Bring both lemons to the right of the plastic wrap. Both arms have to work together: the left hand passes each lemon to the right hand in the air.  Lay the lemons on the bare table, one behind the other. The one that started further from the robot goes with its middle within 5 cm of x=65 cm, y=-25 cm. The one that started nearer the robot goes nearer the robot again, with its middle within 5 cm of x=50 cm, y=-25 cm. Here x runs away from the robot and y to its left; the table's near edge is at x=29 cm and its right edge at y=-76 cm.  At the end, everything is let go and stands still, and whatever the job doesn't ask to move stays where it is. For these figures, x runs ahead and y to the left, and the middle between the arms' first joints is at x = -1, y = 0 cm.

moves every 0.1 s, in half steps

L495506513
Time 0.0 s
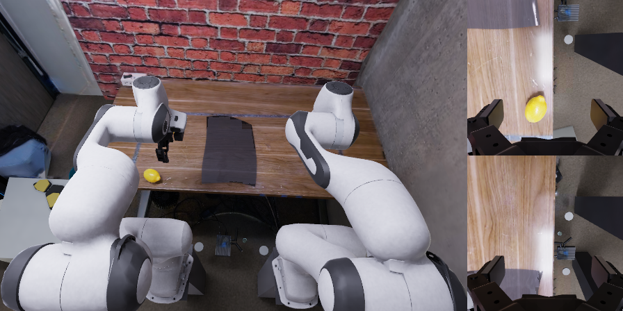C558 R569702373500600500496500400085e563617256 L440703379498600499495499400085e439616262

L490514524
L482526549499500496500
L472538568499500491500
L465546583497500485500
L462552589495502482500
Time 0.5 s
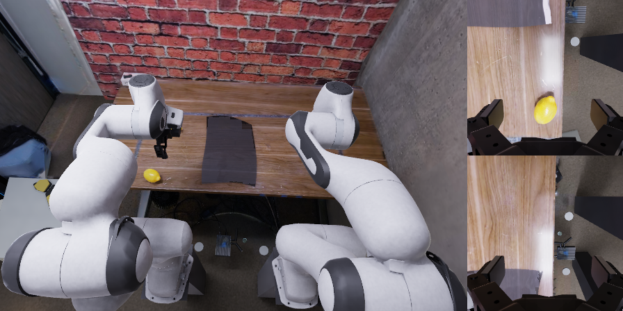C558 R569702373500600500496500400085e563617256 L437707387502600500495500400085e438613270

L464554593495502479500
L466554596496502476500
L469554596497502478500
L469552596497502478500
L471552595497502478500
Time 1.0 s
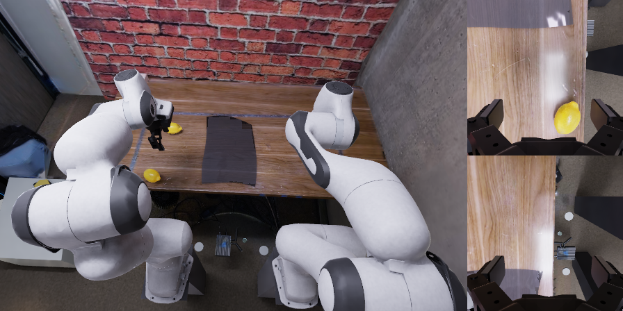C558 R569702373500600500496500400085e563617256 L430715401515599499495500400085e436609290

L472552597497502478500
L470552598497502478500
L471554600498502480500
L471554600498502480500
L470556598498504480500
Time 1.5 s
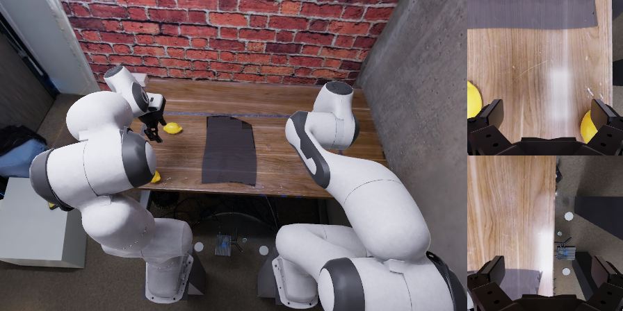C558 R569702373500600500496500400085e563617256 L425722416528596499496500400085e434610311

L471556595497504478500
L470554594497504478500
L469552592496504476500
L466552591496504476500
L466552591496504476500
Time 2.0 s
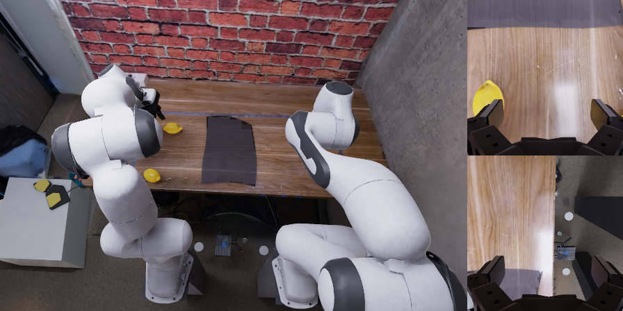C558 R569702373500600500496500400085e563617256 L420731431540592498496500400085e433617331

L466552591497504475500
L467552593497504475500
L470552594497504475500
L473554594497504475500
L473556594499504474500
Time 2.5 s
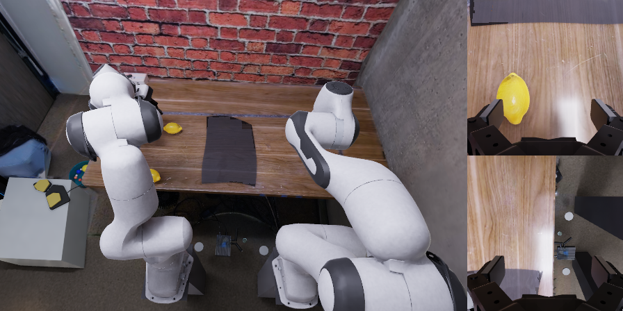C558 R569702373500600500496500400085e563617256 L414739445551586497496499400085e427629349

L476562592499504474500
L478562585500504476500
L485550566501504480500
L493548553500504483500
L499542542500504486500
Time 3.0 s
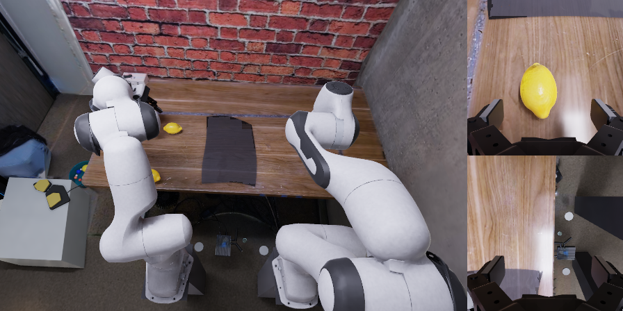C558 R569702373500600500496500400085e563617256 L411748456559580496496499400085e421643361

L503538537501504487500
L504534531501504487500
L503528525501502487500
L502526518502502489500
L504522512502502492500
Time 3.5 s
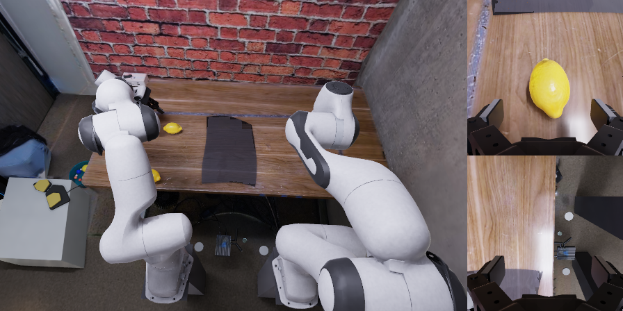C558 R569702373500600500496500400085e563617256 L411754460562578496495498400085e419650365

L506522508502502492500
L510520508502502492500
L510520508502502492500
L507516507503502493500
L505512507503502493500
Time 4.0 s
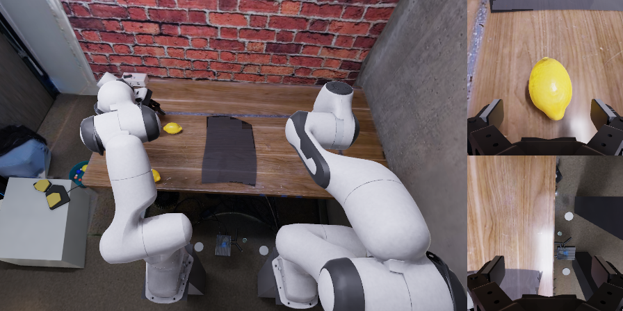C558 R569702373500600500496500400085e563617256 L412757460563578495495498400085e418652366

L503508508503502493500
L501506509503502493500
L502504506503500493500
L502504506503500493500
L502504503503502493500
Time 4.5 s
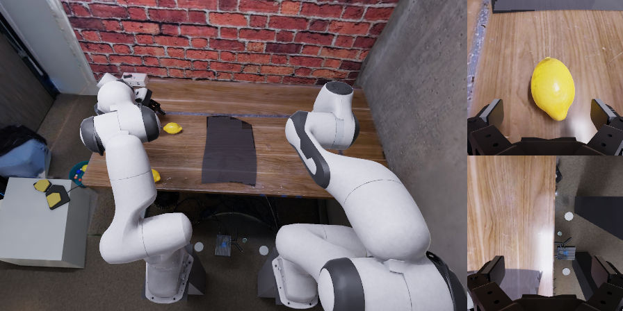C558 R569702373500600500496500400085e563617256 L412757461564577496495499400085e418652366

hold
hold
hold
hold
hold
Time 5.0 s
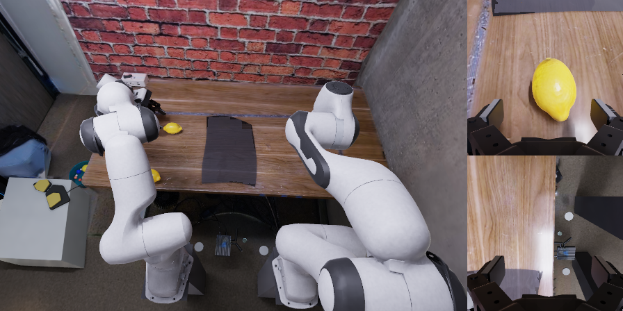C558 R569702373500600500496500400085e563617256 L412757461565576496494500400085e417654366

hold
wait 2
L514510488498492501500
L526522477498484501500
L537536477499478503500
L545542477501474504500
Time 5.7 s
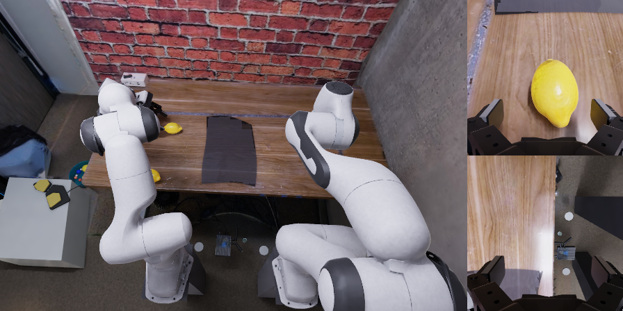C558 R569702373500600500496500400085e563617256 L415761461567574499499500400085e418653366

L546536478499476506500
L537524479499480506500
L529516482499486506500
L521510485499490506500
L516508489500492507500
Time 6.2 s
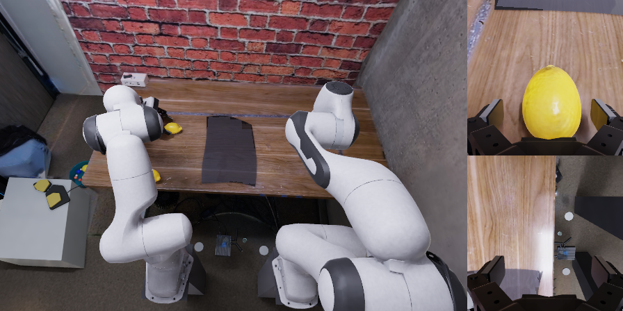C558 R569702373500600500496500400085e563617256 L421767459567574504506499400085e420651366

L515508490500494507500
L514510493500494507500
L514510493500494507500
L513510494500494507500
L510506493500496507500
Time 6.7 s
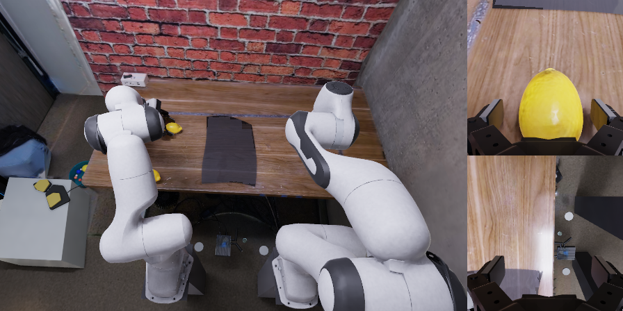C558 R569702373500600500496500400085e563617256 L423769459567574504507499400085e421651366

L505504494499496506500
L503502493499496506500
L501502494499496506500
L501502494499496506500
L501502494499496506500
L501500494499496506460
L500494493501496504460
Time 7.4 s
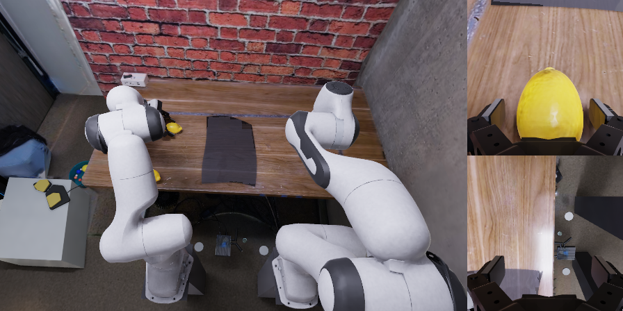C558 R569702373500600500496500400085e563617256 L424770459566575505508499400078e422651366

L499492496499498503460
L499490496499498503460
L498494497500498500460
L498496497500498500460
L498498497500500500460
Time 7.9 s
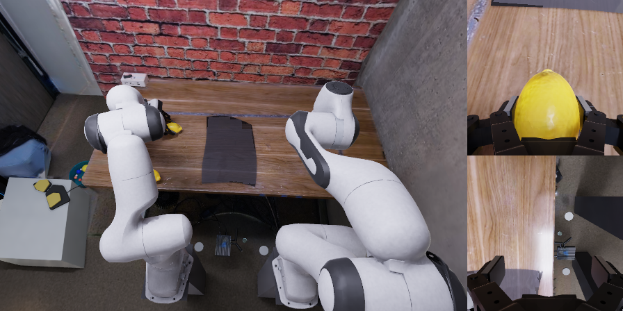C558 R569702373500600500496500400085e563617256 L424770458565576506509499400053e422649365

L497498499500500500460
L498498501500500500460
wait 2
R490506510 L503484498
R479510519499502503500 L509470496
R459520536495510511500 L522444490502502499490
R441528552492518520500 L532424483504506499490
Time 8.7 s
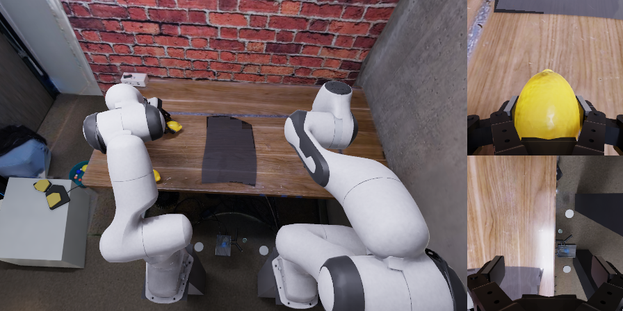C558 R566703375497600500495500400085e563616259 L425765458565576506509501400052e423647364

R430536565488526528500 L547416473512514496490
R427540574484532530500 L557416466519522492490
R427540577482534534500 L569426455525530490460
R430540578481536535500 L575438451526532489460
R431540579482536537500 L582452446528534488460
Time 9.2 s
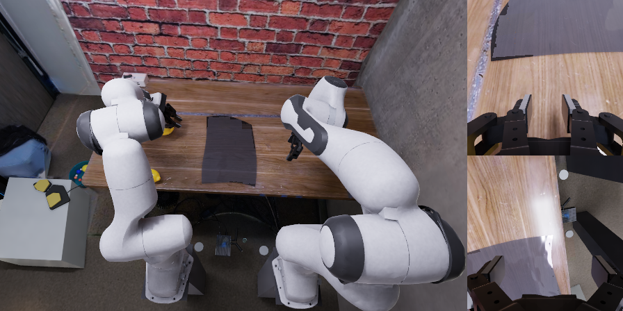C558 R553708385476597494478489403085e564611274 L435752454568573507497512401027e426636357

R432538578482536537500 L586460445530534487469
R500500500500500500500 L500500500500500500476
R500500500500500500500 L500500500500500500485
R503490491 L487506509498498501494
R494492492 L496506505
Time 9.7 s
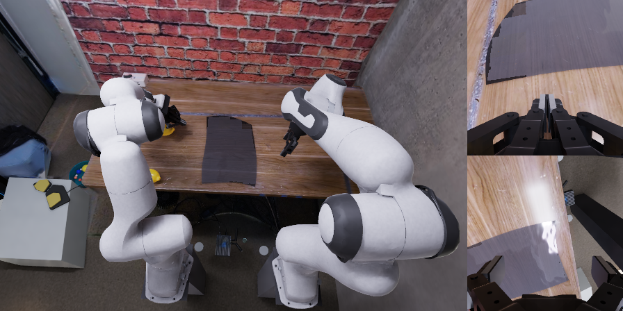C558 R550710389469595493473484405085e565609282 L440749451570571507493517402001e427633353

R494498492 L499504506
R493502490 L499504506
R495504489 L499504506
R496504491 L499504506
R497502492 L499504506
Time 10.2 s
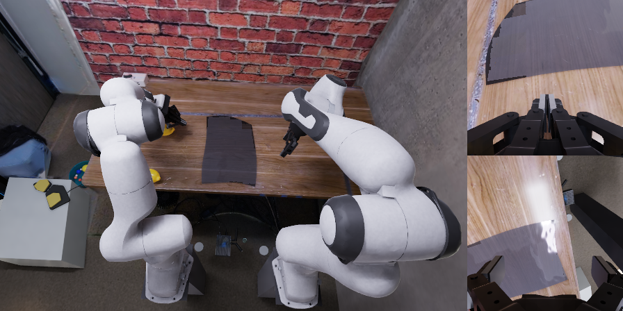C558 R550710389469595493473484405085e565609281 L441749451570571507493517402001e427633353

R497500495 L497506507
L496506505
L495506503
L497504499
hold
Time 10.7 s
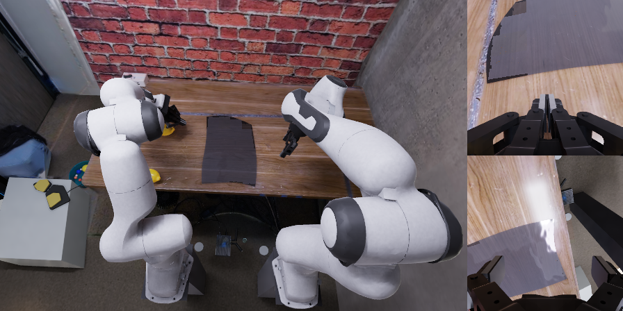C558 R549710388469595493473484405085e566610280 L440750452570571507492517402001e426634354

hold
L503496498
L502496499
L501496497
hold
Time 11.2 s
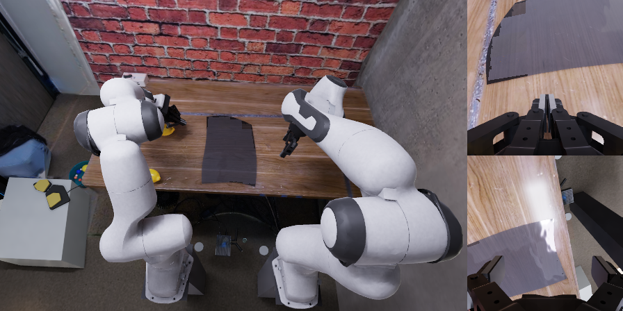C558 R549710388468595493473484405085e566610280 L440749452570571506491517402001e426634354

hold
hold
L487498499500500500540
L474498501498500501540
L450496505497496502540
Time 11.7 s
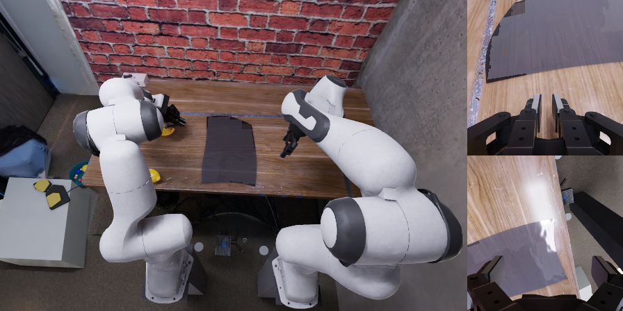C558 R549710388468595493473484405085e566610280 L439749452570571506491517402017e426634354

L431494509494494502540
L419496512491490504540
L413496514488488504540
L415498517486488505540
L418498518485488503539
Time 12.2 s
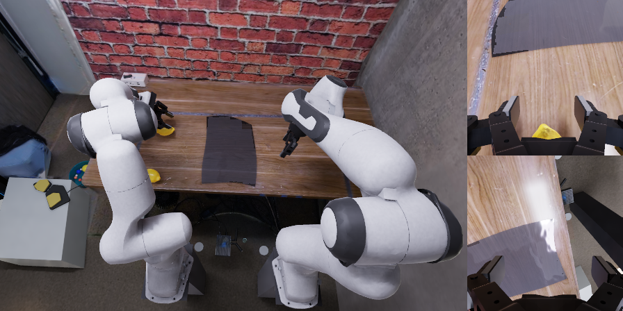C558 R549710388468595493473484405085e566610280 L423747452568573506495513401059e421636355

L420500521485488503531
L420502521485488503522
L420508521485488506514
L425512522486490505506
L445514519488492504500
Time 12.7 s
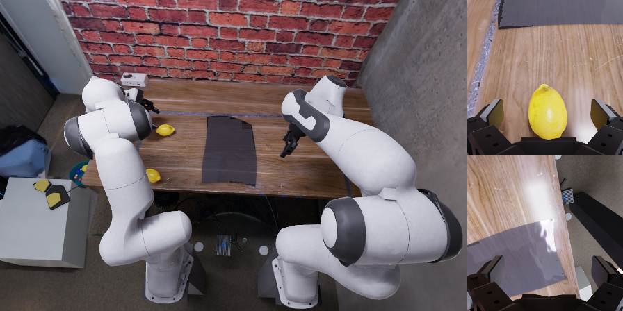C558 R549710388468595493473484405085e566610280 L408747454566575505500507400085e416641357

L460524520489492502500
L474530518489492502500
L480532516489492502500
L484530516492494503500
L487524513492494503500
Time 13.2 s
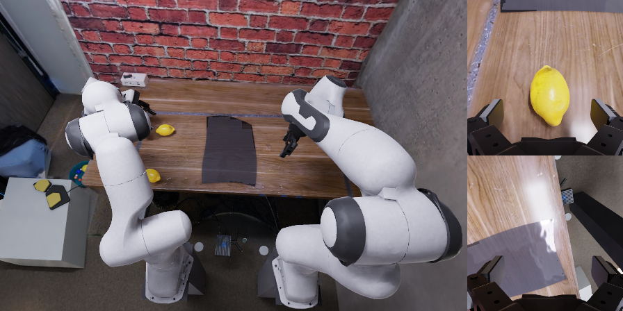C558 R549710388468595493472484405085e566610280 L403752455566575504503503400085e413645360

L492520510494494502500
L497518509494496502500
L501518509495496503500
L504518509497496502500
L504516509497496502500
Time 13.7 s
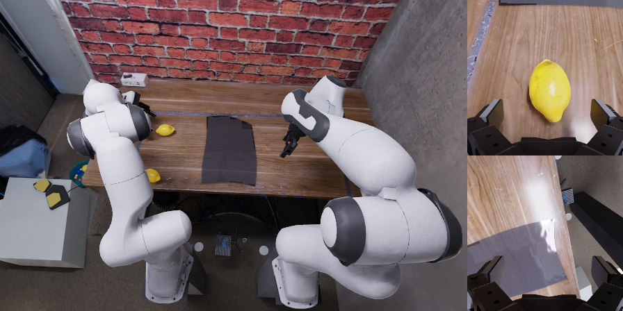C558 R549710388468595493472484405085e566610280 L402755455566575503504501400085e413648361

L502510511497496502500
L504506512
L504504512
L504502512
L504504512
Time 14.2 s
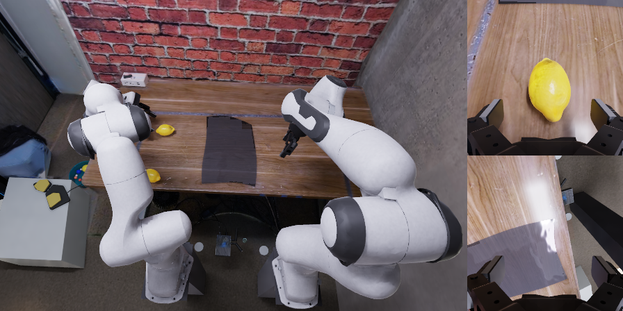C558 R549710388468595493472484405085e566610281 L402756455566575503504500400085e413648362

L502504511
L503504508
L502504506
L499504503
L497502502
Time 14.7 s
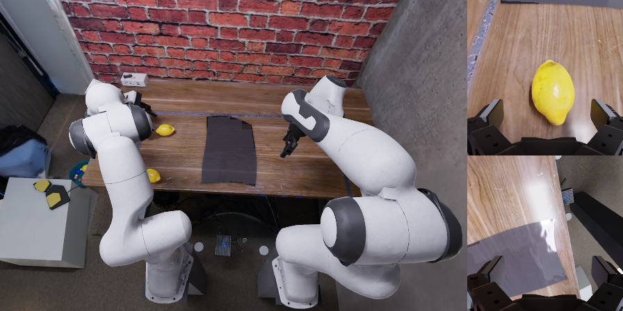C558 R549710388468595493472484405085e566610281 L403756457566575503505499400085e413649362

L496502501
L496500501
hold
hold
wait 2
L522520492500494500500
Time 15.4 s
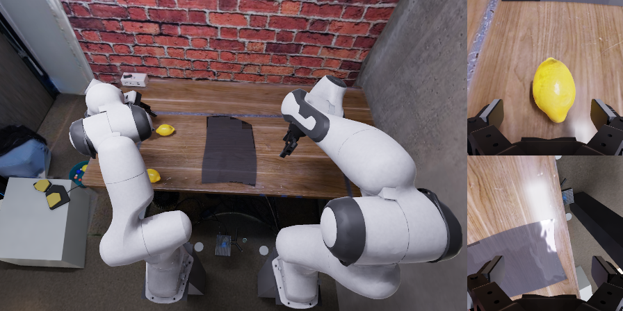C558 R549710388469595493472484405085e566610281 L403756457565576503505500400085e414649362

L539536486500488500500
L550546480500484500500
L554544480501486497500
L549532483501490497500
L540518487502492496500
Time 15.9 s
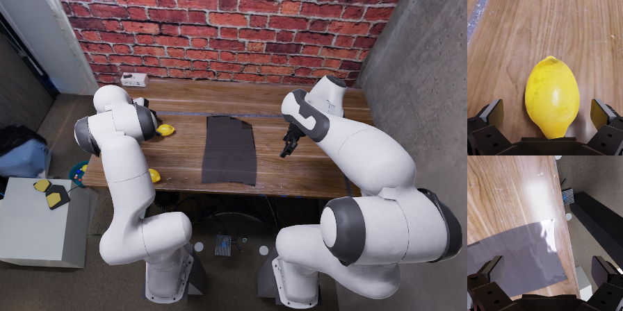C558 R549710388469595493472484405085e566610281 L409766456563577506511499401085e417649363

L533510492502494496500
L527506494502496496500
L525504495502496496500
L524506496502496496500
L524506496504496495500
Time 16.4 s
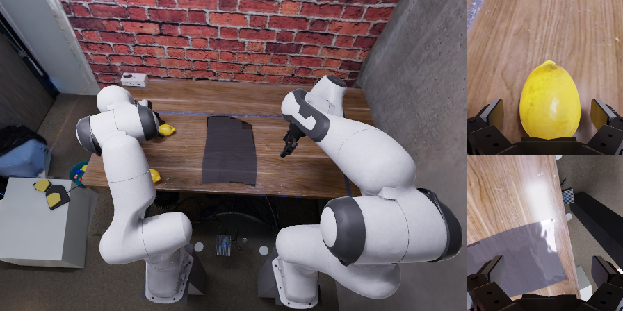C558 R549710388469595493472484405085e566610281 L412769455563577507513499401085e418649364

L522508497502496496500
L518504498502496496500
L515502497
L512498496
L511498498
L511498498
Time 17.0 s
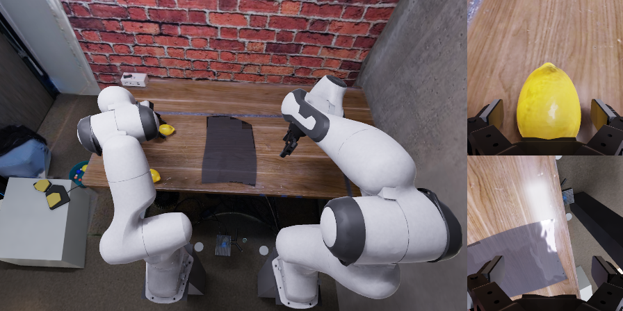C558 R549710388469595493472484405085e566610281 L413770455563577507514498401085e418649364

L511498498
L508496497503498498460
L505494497503500498460
L501492497503500498460
L498490497503502498460
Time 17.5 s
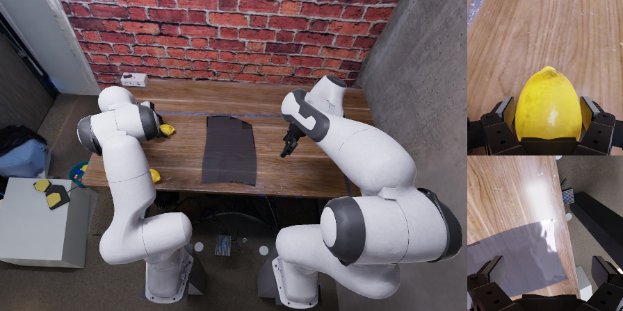C558 R549710388469595493472484405085e566610281 L415770455564577509515499401060e418649364

L498490497502502499460
L498492497502502499460
L499494496500502500460
L501496497500500500460
L501498497500500500460
